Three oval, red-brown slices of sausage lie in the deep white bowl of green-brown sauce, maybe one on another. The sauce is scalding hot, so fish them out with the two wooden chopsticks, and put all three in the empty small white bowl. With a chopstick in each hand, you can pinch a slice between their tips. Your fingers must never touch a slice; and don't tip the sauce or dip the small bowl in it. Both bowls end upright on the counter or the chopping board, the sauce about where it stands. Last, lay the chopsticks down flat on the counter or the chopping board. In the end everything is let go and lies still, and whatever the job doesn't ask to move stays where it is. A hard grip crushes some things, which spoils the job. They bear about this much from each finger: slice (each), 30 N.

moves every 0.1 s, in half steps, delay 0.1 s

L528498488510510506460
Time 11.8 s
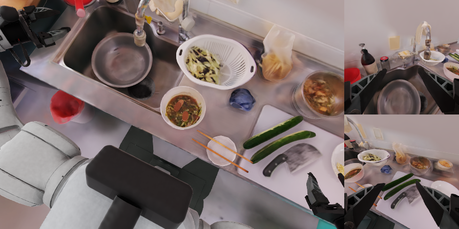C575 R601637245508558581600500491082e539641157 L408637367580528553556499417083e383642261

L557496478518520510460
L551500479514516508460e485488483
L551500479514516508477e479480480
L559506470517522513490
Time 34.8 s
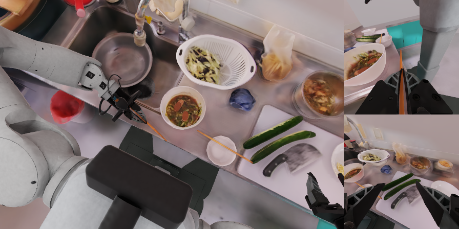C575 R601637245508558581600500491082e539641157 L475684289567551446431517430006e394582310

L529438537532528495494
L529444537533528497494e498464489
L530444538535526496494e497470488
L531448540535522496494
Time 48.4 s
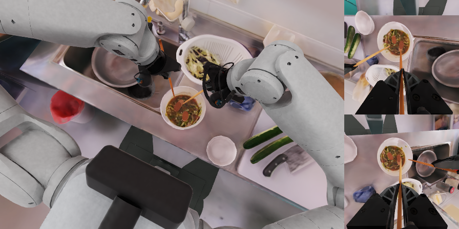C575 R525648310472593524428463558007e591597232 L495652321534594503410531531006e404553304

R496500505501496497494e500474507
R498500504e500468504
hold
hold
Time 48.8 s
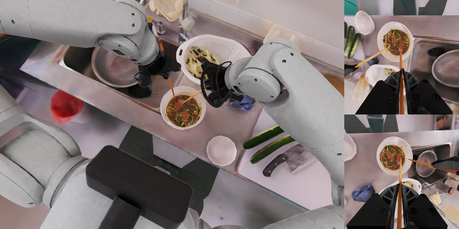C575 R525648311472593524426463557007e591594233 L495652321534594503410531531006e404553304

hold
hold
R500512500 L500510500
R500524500 L499520498498502501494
R501530497499500498494 L497526495495502503494
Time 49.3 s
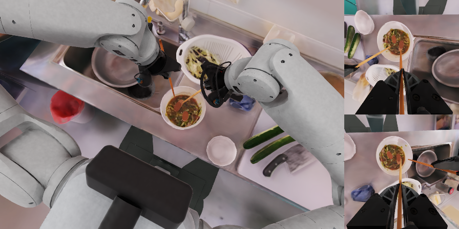C575 R524649311472593524426463556007e591594233 L495652321534594503410531532006e405553304

R499528498 L498524497
R498526497 L499522498
R496520498e501492497 L499516498498500501494
R496518498e502490499 L499516498
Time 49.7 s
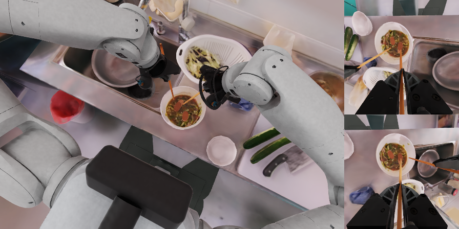C575 R524654311473593524426464557007e591596233 L495657320533594501410531531006e406555306

R502516499 L500516500
R501518497 L498518501
R499516498 L498516501
R499516498 L500514500498500501494e501514509
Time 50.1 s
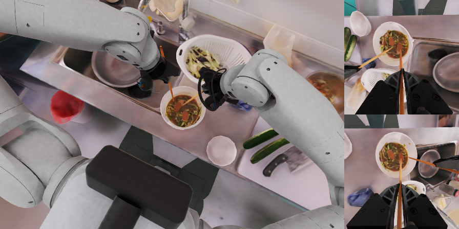C575 R524658311473593524426464557007e591596233 L495660320533594500410531531006e407556307

R499514498 L500514500e501514509
R499512498 L500512500
R499510498 L500510500
R500510500 L500508500
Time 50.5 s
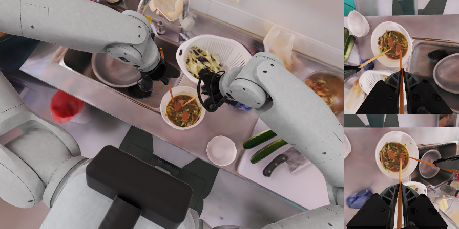C575 R524660311473593524426464557007e591596233 L495662320532595499410531532006e407558308

R500510500 L500508500
R499510498 L500508500
R499508498 L500508500
R499508498 L500508500
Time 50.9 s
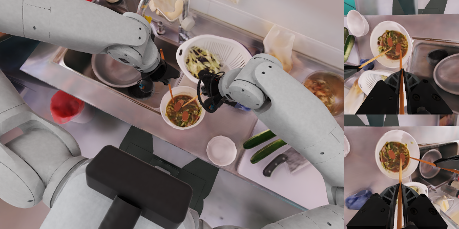C575 R524661311473593524426464557007e591597233 L495663320533595499410531531006e408558309

R499506498 L498508501498500501494
R499508498 L498506501
R500508500 L501506502
R499508498 L500506500
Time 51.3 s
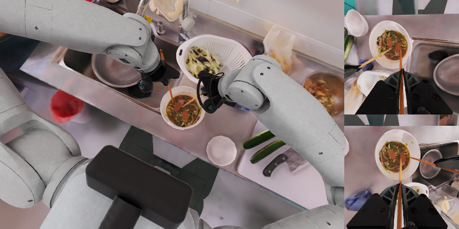C575 R524663311473593524426464557007e591598233 L495664320532595499410531531006e408559309

R500506500 L500508500
R500506500 L500508500
R500508500 L500508500
R499508498 L500506500
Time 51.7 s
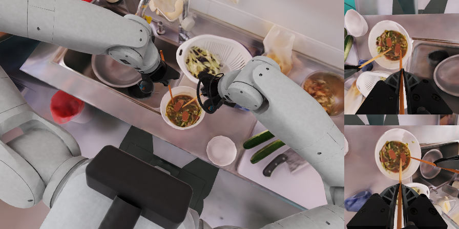C575 R524664311473593524426464557007e591598232 L495665320532595498410531531006e408559310

R499506498 L500504500
hold
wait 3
R498510501 L501510502498500501494
R498518501 L500518504
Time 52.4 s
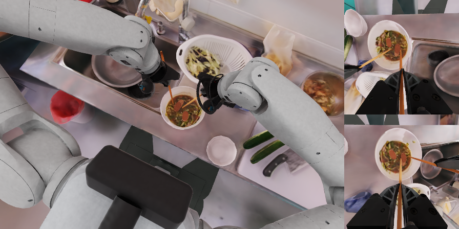C575 R524665311473593524426464557007e591598233 L495666320532595498410531531006e409559310

R499520498 L499520503497500502494
R500516500500498500494 L500516500
R500512500 L502512499
R500508500 L502508499
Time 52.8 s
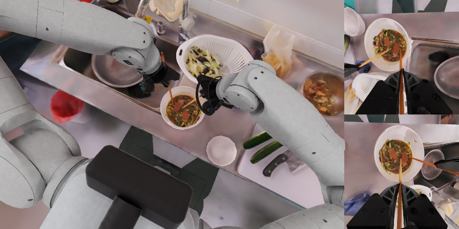C575 R524668311473593524425464556007e591600233 L495669320531595497410531530006e411560311

R500504500 L500504500
hold
R497500502 L504500500
R493500504 L508500498
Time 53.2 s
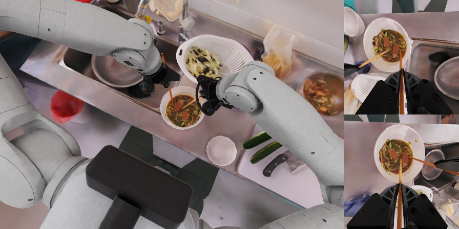C575 R524669311473593524425464556007e591600233 L495670320531595497410531530006e411561312

R493500504 L509500495
R495502503 L509498495
R495500503 L507498496
R495500503 L505498497
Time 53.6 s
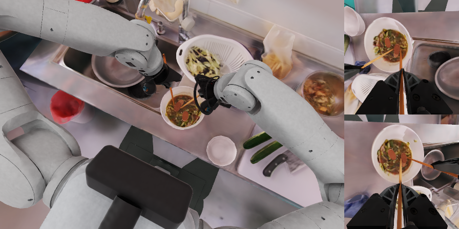C575 R523669312473593524425464556007e590600234 L496670320531595497410530530006e413561312

R498498504 L505498497
R496498505 L507498496
R497498502 L507498496
R497498502 L505498497
